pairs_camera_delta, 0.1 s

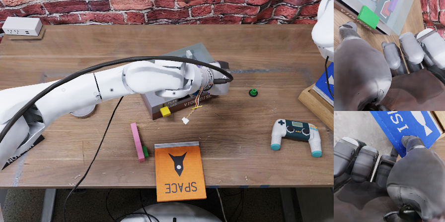R 539 -149 842, 33 77 55, -85 50 -19, 8, tips -54 -156 230, -53 -171 230, -28 -144 134, -8 -148 132, 10 -153 129. L 110 -72 883, -31 -16 94, 90 -37 23, 62, tips -75 131 220, -75 204 220, -32 146 134, -10 144 129, 6 152 117. Camera 880, 0 -53 -85

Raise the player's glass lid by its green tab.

R: position x=+5 y=-2 z=-2 rotation rx=+0.0 ry=+1.8 rz=-1.0 grip=-8 thumb thumb_x=+0 thumb_y=+1 thumb_z=+0 index index_x=+0 index_y=+0 index_z=+0 middle middle_x=+0 middle_y=+0 middle_z=+0 ring ring_x=+0 ring_y=+0 ring_z=+0 | L: position x=+0 y=+0 z=+0 rotation rx=+0.0 ry=-0.1 rz=-0.1 grip=+2 thumb thumb_x=+0 thumb_y=+0 thumb_z=+0 index index_x=+0 index_y=+0 index_z=+0 ring ring_x=+0 ring_y=+0 ring_z=+0
